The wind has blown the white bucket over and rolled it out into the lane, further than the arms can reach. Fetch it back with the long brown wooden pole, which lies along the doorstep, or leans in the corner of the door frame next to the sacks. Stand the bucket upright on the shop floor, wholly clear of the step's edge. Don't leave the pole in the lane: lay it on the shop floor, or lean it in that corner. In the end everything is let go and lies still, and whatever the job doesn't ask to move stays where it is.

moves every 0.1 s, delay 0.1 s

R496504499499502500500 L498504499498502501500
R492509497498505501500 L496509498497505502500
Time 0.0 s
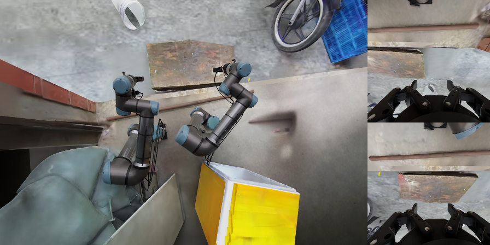C581 R590734378491588547401498484088 L438729352493587550401502483087

R485517494496510501500 L491517495493509504500
R479524492495514502500 L487525493490513505500
R470534488493520502500 L481535487487519507500
R463542485492524502500 L477544482484523509500
R457549482492528502500 L472551476483527510500
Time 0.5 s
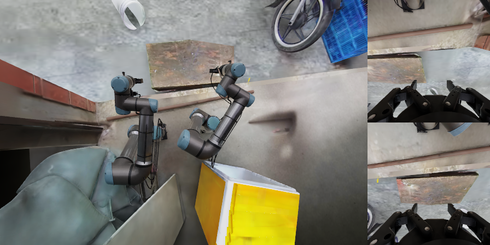C581 R585740376494590543400496495088 L435735350494590544400496494087

R453553479492530502500 L469556470482529510500
R451556477492532503500 L466559465482531510500
R450557474493533503500 L464560462481531510500
R449558471493533502500 L463561459481532510500
R448559468494533502500 L461561458481532510500
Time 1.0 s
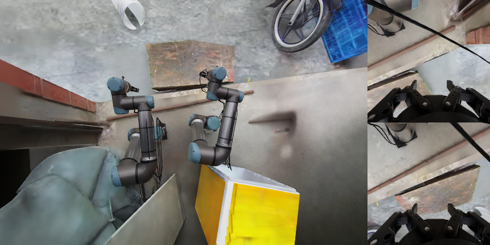C581 R571755370504593535404494527088 L425751341494596528404487525087

R447559464495533502500 L460562457482532510500
R447559461495533502500 L458562456482532510500
R446559458496533502500 L457562456482532510500
R445560457496533502500 L456561457481532510500
R443560455496533502500 L455561457481532510500
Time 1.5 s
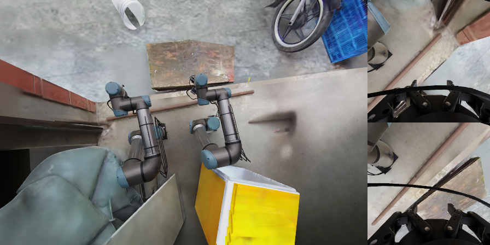C581 R555773359512596527419494558088 L412770329490599512420485558087

R442560454496533502500 L454560457481532510500
R440560452496533502500 L453560457481532510500
R438559451496532501500 L453560457480531509500
R436559450496532501500 L452560457480531509500
R435559448496532500500 L452559457480531509500
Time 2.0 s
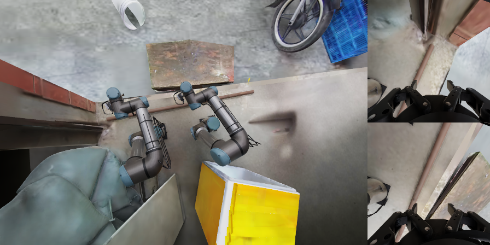C581 R536791346517597517444495583088 L398788316480598497445491583087

R438554451496530500500 L456554461481529508500
R442549455496528500500 L460549464482526507500
R452540463497523499500 L467540471485521506500
R460532470498518499500 L473532476488517505500
R473522479499512499500 L482522484492511503500
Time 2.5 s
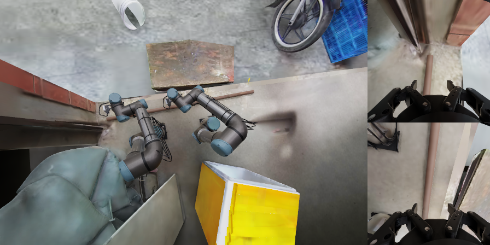C581 R518807333521598507471499596088 L385804305470594486472505596087

R483513487499507500500 L489513490495507502500
R491507493500504500500 L494507494497504501500
R495503497 L497504497
R497501499 L499502498
hold
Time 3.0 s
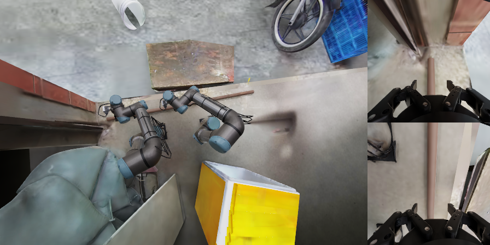C581 R513811328522597505479500598088 L382808302466593484479510597087

hold
hold
hold
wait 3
R501507500500500500484 L496506500500500500484
R501513500499500500484 L493512499500500500484
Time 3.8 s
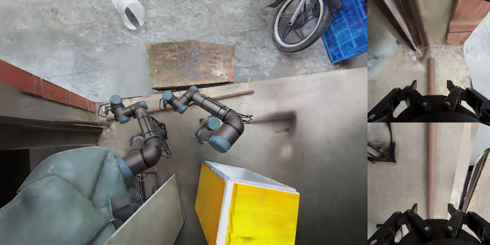C581 R513811328522597505479500598088 L382808302466593483479510597087

R503525501499500500484 L488523497500500500484
R504536501 L483533495
R506544501500500500495 L481541493
R507549501 L479545492
R508547501500500500488 L481544492500500500488
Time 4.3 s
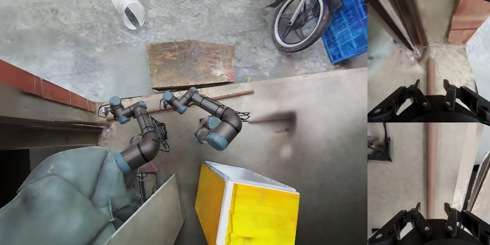C581 R513819329521598505479500598072 L378815301466593484480510597071

R509544501500500500488 L484541492500500500488
R509537501500500500488 L487535494500500500488
R508530501 L490528495
R506521501500500500460 L494519496500500500460
R504513501500500500460 L496512497500500500460
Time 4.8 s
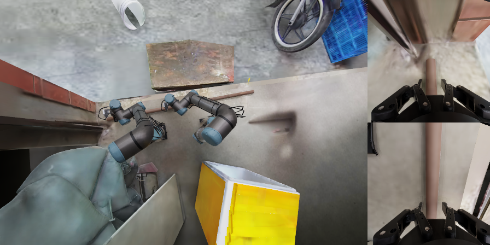C581 R515831329521598505479500598060 L373827299466593484480510597059

R503507500500500500460 L498507498500500500460
R502504500500500500460 L499504499500500500460
R502502500499500500460 L500502500500500500460
R502501499499500499466 L501499499500500499465
R500500500500500500466 L500500500500500500465
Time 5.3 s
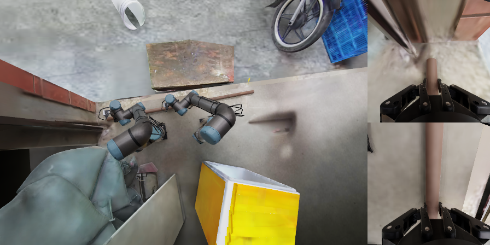C581 R516833329521598505479500598035 L372829299466593484480510597035

R500500500500500500466 L500500500500500500465
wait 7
R500492502 L500492502
R499484504 L499484503
R500470510500499500490 L501468504500499500490
R500457517499498500490 L503456506499498500490
R503448534498494501490 L511441503498494501490
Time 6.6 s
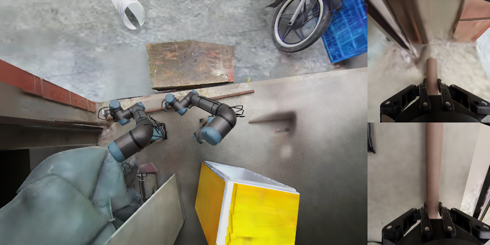C581 R515830330521598505479500598035 L372825299466592483479510597035

R505442549497490502490 L520430499496490502490
R507443564495485503490 L531424494495485502490
R509445575494482504490 L540422490494482503490
R509449582494479504490 L549422487494480503490
R508453586493478505490 L555423486494478504490
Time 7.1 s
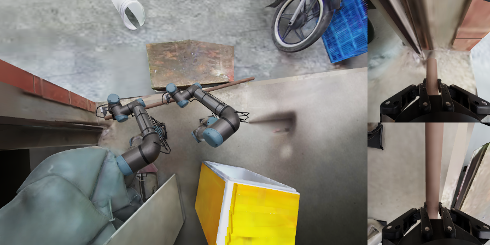C581 R517814345519598503468503595035 L379805299466591476468513594035

R507456588494477505490 L561424487494478504490
R505459588494477505490 L565425487494477504490
R503462586494477505490 L569426489494477505490
R502464583494477506490 L572428490495477505490
R500466580494477506490 L574429493495477505490
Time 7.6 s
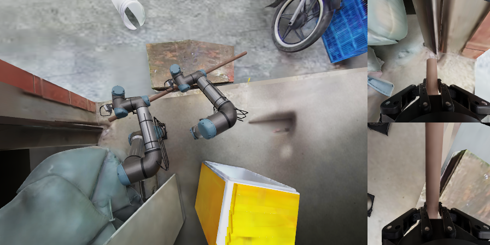C581 R520801372514599501447507584035 L396783295469587462446517583035

R498468577495478506490 L576431494496478505490
R496470573495478507490 L577433496496478506490
R495472569495478507490 L579434497496479506490
R494474564496479508490 L580436498497479507490
R493475560496479508490 L581438499497479507490
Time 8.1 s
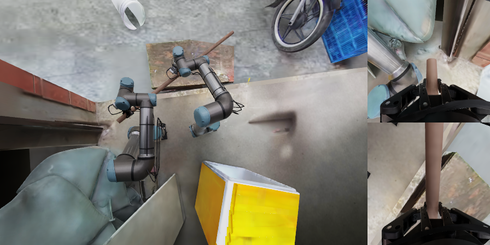C581 R520792396508600499428507569035 L419762293474584452428517567035

R491476555497479508490 L583441499497480508490
R490477552497480509490 L584443499497480508490
R488478545497480510490 L586446497498480509490
R486479539498480510490 L588449495499480510490
R483479531499480511490 L589453490500480511490
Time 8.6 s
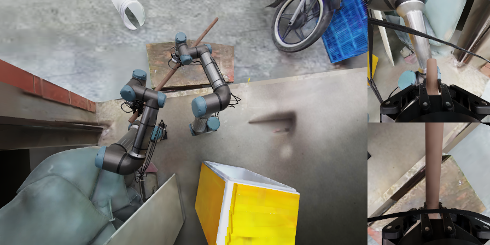C581 R518785413500600497415502552035 L444745293478580444414511550035

R481479524500480512490 L590457486500480512490
R475479512500479514490 L590461478501480513490
R470479503501479515490 L590464472502479514490
R457479486501479517490 L584467461502479516490
R447478472501479519490 L578470451502479517490
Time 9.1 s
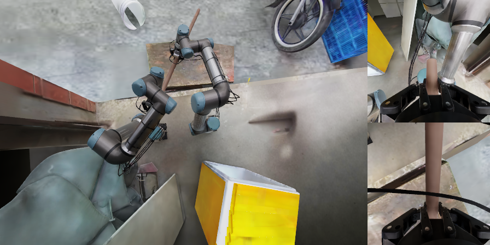C581 R512779420488599496406490533035 L470732287480578440405499530035

R435479458500479519490 L565472445501480518490
R427480448500480519490 L555473442500481517490
R422484442498480517490 L543472446498481516490
R419487439496481516490 L535472450496482515490
R422490442495482513490 L527473459495483513490
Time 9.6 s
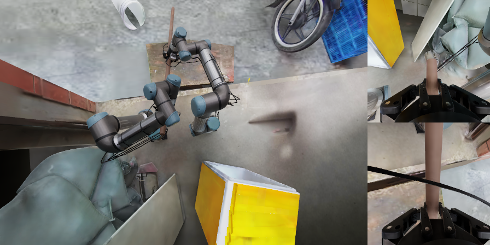C581 R493775409471595492405473513035 L490723271480574436402481510035

R427492446495484512490 L522475466495485511490
R436495453495486509490 L517479474495487509490
R443497459495488508490 L514483480496488508490
R455497467496490506490 L510487486497491506490
R463498473496492505490 L508490490497493505490
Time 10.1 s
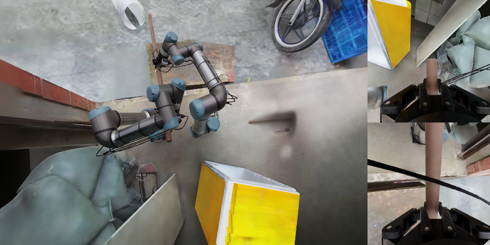C581 R472773395463591482408462499035 L496717261482569430405470495035

R476498481497494504490 L505494494498495503490
R485498488498496502490 L503496497499497502490
R491498492 L502498499
R495498495
R497498497
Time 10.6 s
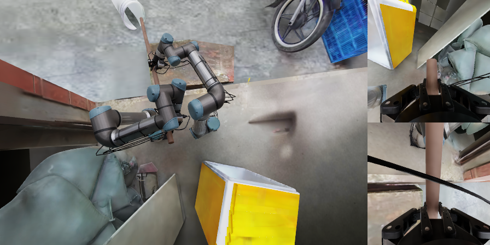C581 R465773390461589478409459495035 L498715259483567428406467491035

R498498497
R499498498
R499498498
R499498498
R499498498
R499498498
R500498498
R500498498
R500498498
R500498498
R494505505 L495508507501500499490
R489512513501500500490 L490517514
R479524528502499499490 L481533528502499498490
R470534541503499498490 L473547539503499497490
R465541551504498497490 L468558548504498496490
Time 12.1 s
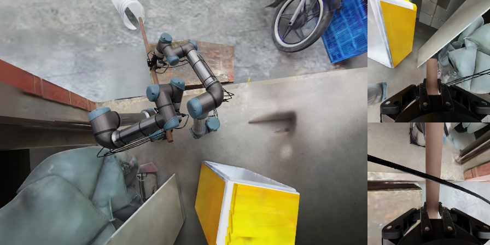C581 R462776393461590478409459494035 L496718262484568428406467490035

R461546558505497497490 L465565554505498496490
R461548561505497496490 L466568557505497496490
R461548564506497496490 L468570559506497496490
R462547563506496496490 L470572559506497496490
R463546563507496496490 L472573558507497496490
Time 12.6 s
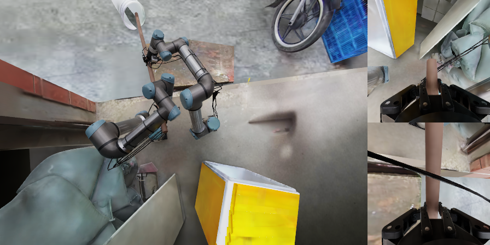C581 R451790411465592482408463490035 L487737278489572431405472486035

R466543560507496496490 L474573554507497496490
R468541557508496496490 L476574551508497496490
R470539553508496496490 L478573546508497496490
R472537550508497496490 L480573543509497496490
R474535546509497496490 L482573540509497496490
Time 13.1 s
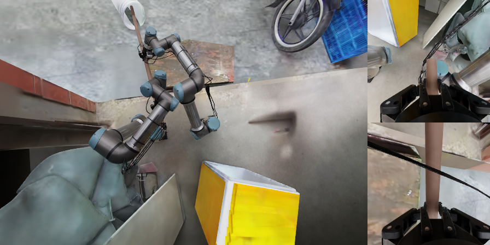C581 R441803430470595488407468484035 L480759295494577437405477481035

R475533544509497497490 L484572537509497496490
R477532542509497497490 L485571536509497496490
R477530541509497497490 L486571535509497496490
R479525537511497496490 L488571531511497495490
R482520534512497494490 L490571528512497494490
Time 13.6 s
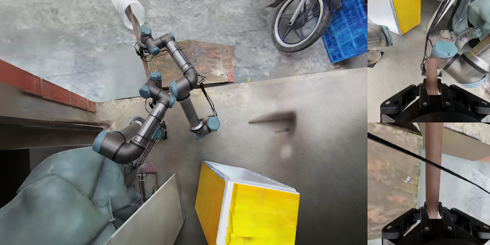C581 R434813443474597496406474478035 L476781306500583444404484476035

R487511524512497494490 L493559519512497494490
R492503516511498494490 L497548511511498494490
R496498509509498495490 L499534505509498495490
R498496504507499496490 L500524502507499496490
R499495502505499497490 L501517501505499496490
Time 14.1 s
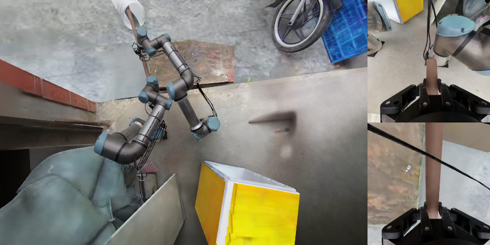C581 R431817451480598507405482473035 L474798312506589454404492472035

R499495501504499497490 L501513500504500497490
R499493501504499498490 L501511500504500497490
R499492501504499498490 L501510500504500498490
R499491501504499498490 L501509500504500498490
R499491501504499498490 L501509500504500498490
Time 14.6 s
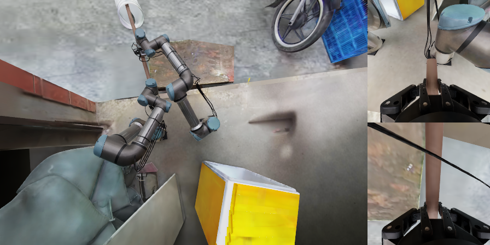C581 R431817451483598510405487472035 L474802312509590458404496471034

R500489501504499498490 L502509500503500498490
R499488501504499499490 L502509501503499498490
R500488501504499499490 L502509501503499498490
R499487501504499499490 L502509501503499498490
R500485501505500498490 L502511501504500497490
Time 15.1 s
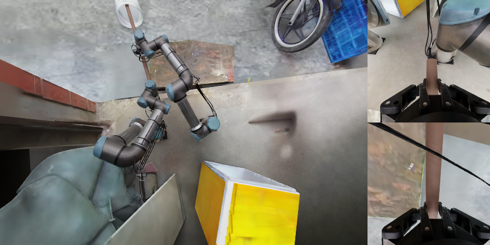C581 R431817451486598513405490471035 L475805312511591461404499471034

R501483502506500498490 L501512501505500497490
R506477506508501498490 L499514502507502497490
R509471509509503498490 L497515504508503497490
R513465512510504499490 L494516506509504498490
R516462514510505499490 L492516508510505498490
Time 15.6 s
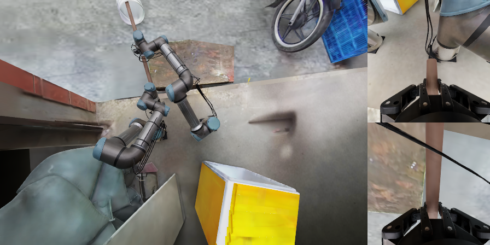C581 R433815452489598519404495471035 L475808312514593466404504471034

R516462514510505500490 L492515508509505498490
R516463514509505500490 L492513509509505499490
R514468512508504500490 L494510508507504499490
R512472510506503500490 L495508507506504499490
R508478507505502500490 L496506506504503500490
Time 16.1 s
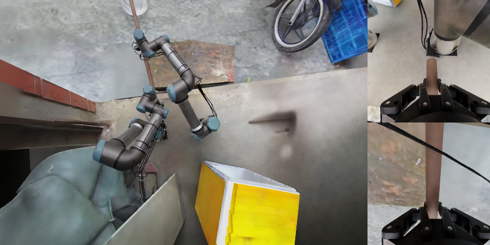C581 R437807456491596528403498476035 L473812314514595474403508477034

R505483504503502500490 L497504504503502500490
R502486502 L498502503
R501488501 L499501502
R500490500
R500490500
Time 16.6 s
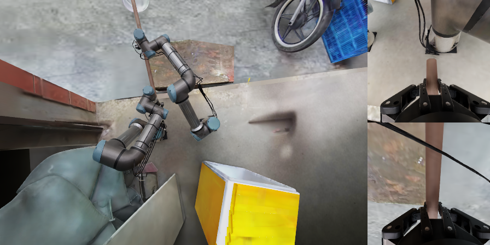C581 R439804458493595530403500477035 L472814315514596476403508479034

R499490500
R499490500
R499490500
R499490500
R499490500
R499490500
R499490500
R499490500
R499490500
R499491500
R499491500
R499491500
R499491500
R504490500 L499500500
R508490501501502501490 L498500499501502500490
R517489501502504501490 L496501498501504500490
R525488502502506501490 L495502497501506500490
R535487503502508501490 L493503496501509500490
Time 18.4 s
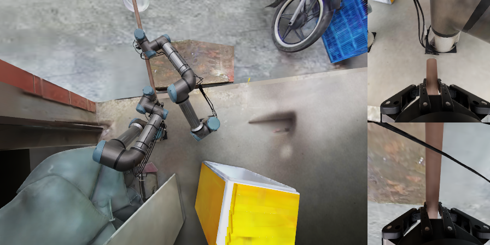C581 R441804458493595531402500479035 L472814315513596476402509480034

R543487504502510501490 L491503496502511500490
R553486505503512501490 L489504497502513500490
R561485506503514501490 L487504498503515500490
R571484505503517501490 L484505500503517500490
R579484505503519501490 L482505502503519501490
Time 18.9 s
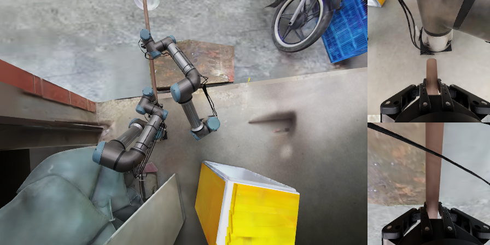C581 R453803459496594533401500488035 L470815314511596476401509490034

R585484500503521501490 L481505501503520501490
R589484495503521501490 L481505501503521501490
R591485488503522501490 L481504499502522500490
R591485483503522501490 L482504498502522500490
R591486478503522501490 L483503499502522500490
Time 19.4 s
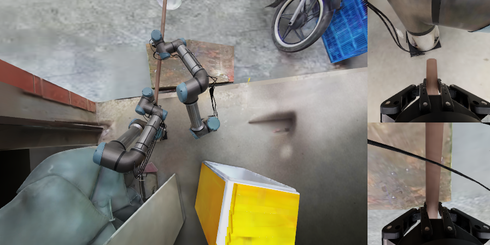C581 R480800458503594535401499511035 L464816314505597477401508513034

R591486475503522501490 L483502500502522500490
R590486470503522501490 L484502501502522500490
R589487467503522501490 L485501501502522500490
R588487462503521501490 L486501502502522500490
R587488459503521500490 L487501502502522500490
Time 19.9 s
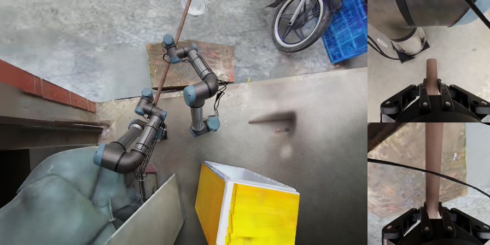C581 R508798450511593535406499534034 L459817314500598478407508535034

R586489456503521500490 L488500504502522500490
R585489454503521500490 L489500506501522500490
R583489450502522500490 L490500507501522500490
R582489448502522501490 L491499508501522500490
R580489444502522501490 L492499509501521500490
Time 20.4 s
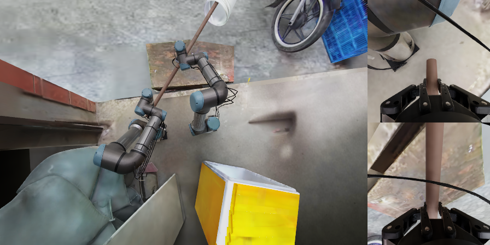C581 R533796436519592534416498554034 L455817315495598480417507556034

R578489441503522501490 L494498509501521500490
R577490439503521500490 L496498511501521500490
R576490437503521500490 L498498512501522500490
R574490435502521500490 L499497514501522500490
R572490433502522500490 L501496515501522500490
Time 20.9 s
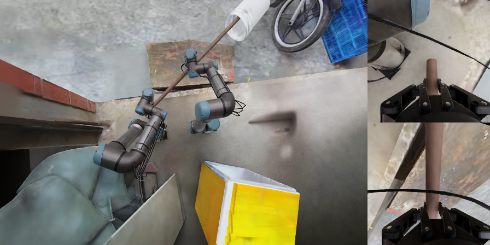C581 R557794418526592530430497571034 L453817318491598483431506572034

R570490430502522500490 L502495515501522500490
R568491428501522500490 L504495515501522500490
R567491426501522500490 L507494516501522500490
R566491425501522500490 L510493518500522500490
R566491424501522500490 L514491520500522500490
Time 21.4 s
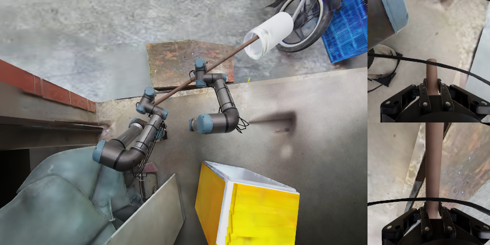C581 R577792397532592524448496585034 L454816322487598487450505586034

R566491424500522501490 L517489521499522501490
R565492424500522501490 L522487523498522501490
R565493424499522501490 L525486524498522502490
R561494426499521501490 L527485524497521502490
R558496429498520502490 L528485524497520502490
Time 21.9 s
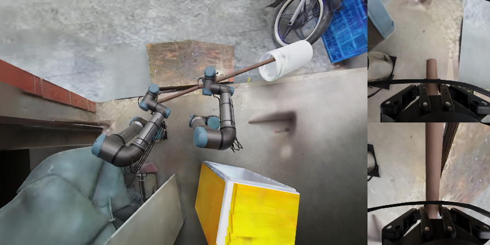C581 R597790374536592516468496595034 L460812329484598490470505595034

R551497435498519502490 L527485523497519503490
R546499440498517502490 L526486522497517503490
R540500447498515502490 L524487520497515503490
R535500453498514502490 L522489518497514503490
R529500461498511501490 L519491515497511502490
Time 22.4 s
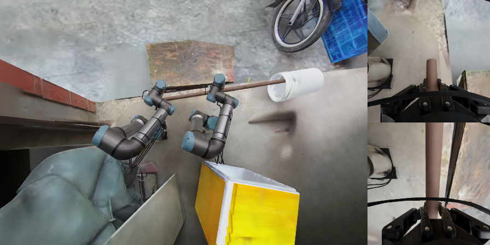C581 R612790354535593506487498599034 L468808336479597491489507599034

R524500468499509501490 L517492513497510502490
R518500476499507501490 L513495509498507502490
R514499482500505500490 L510496506498505501490
R509498489500503500490 L506498503499503501490
R506498494 L503499502
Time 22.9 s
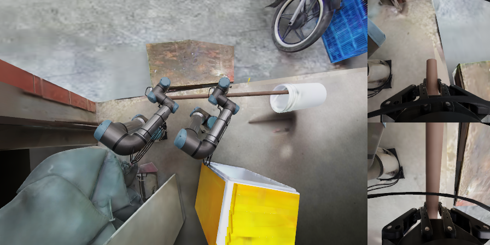C581 R618790345534594501496500600034 L473805340477597491498509600034

R504498497
R502498498
R502498499
R501498499
R501498500
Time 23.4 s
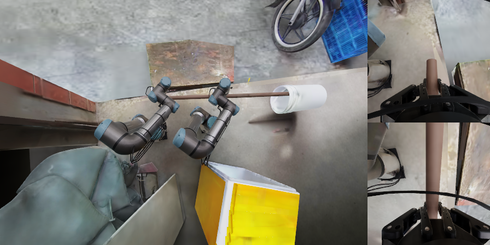C581 R619790344534594501497500600034 L474805340477597491499509600034

R501498500
R501498500
R501498500
R501498500
R501498500
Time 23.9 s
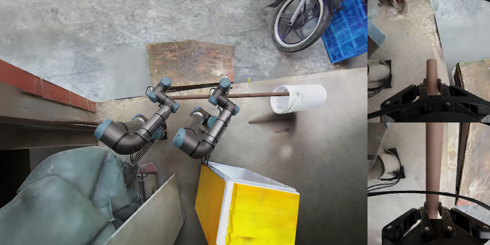C581 R619790344534594501497500600034 L474805340477597491499509600034

R501498500
R501498500
R501498500 L499496499499501501490
R501498500 L498493499
R501498500 L498485499499501503490
R501498500 L497479499499500505490
R502498500 L497474499499500506490
R502498500 L497471499499500506490
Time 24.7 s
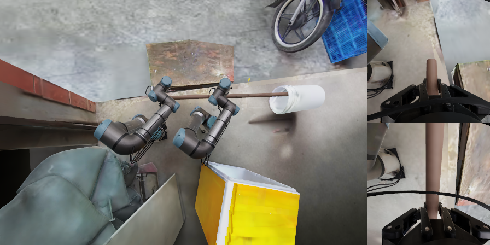C581 R619790344534594501497500600035 L473802340474596491499509600034

R501498500 L497470499500500506490
R501498500 L497469499500500506490
L497469499500500506490
L497468499500500506490
L498468499499500506490
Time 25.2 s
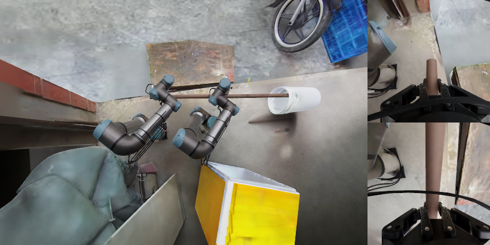C581 R619790343534594501497500600035 L473793340469594491498509600034

L498468499499500507490
L498472499499500506490
L499476500499500505490
L499483500500500504490
L499489500
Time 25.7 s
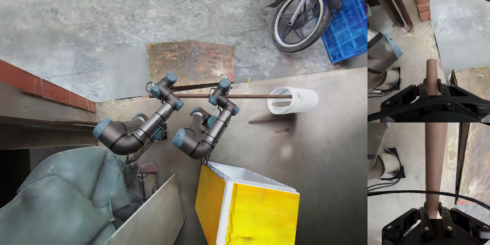C581 R619790343535594501497500600034 L473785340463592490498510600034

L499494500
L499497500
L499498500
hold
hold
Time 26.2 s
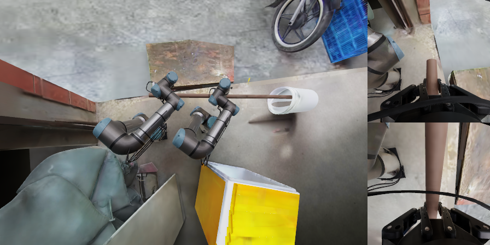C581 R619790343535594501497500600034 L473783340461592490498509600034

hold
R489503501 L488503500
R478506501 L477507499499500500490
R457512501499500499490 L455515499
R438518500 L436522498498500499490
R424522499 L422527497
R416525498498500499490 L414529496498500498490
R411526497 L410530493
